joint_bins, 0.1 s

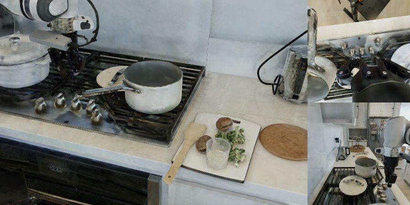R joints 17 -3 19 -123 3 119 -4, 409 319 143, -6 1 -100, -62 79 5, 39. Camera 198 -799 724, 36 77 -53, 90 -43 0

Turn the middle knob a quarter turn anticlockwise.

128 131 128 127 126 132 127 115
